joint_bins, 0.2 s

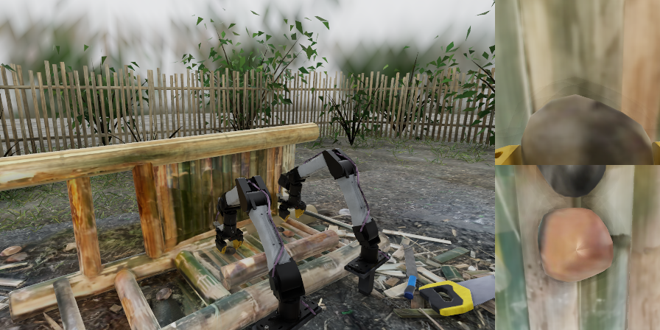R joints -3 119 87 -49 1 2, 426 -257 200, 17 -3 -99, -9 -100 1, 79. L joints -16 141 108 -51 0 -10, 472 99 132, 11 -3 -99, -9 -100 2, 57. Camera -466 773 781, 75 -62 -22, -64 -77 0

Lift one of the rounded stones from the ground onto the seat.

128 128 128 128 128 128 215 128 128 127 129 128 128 142
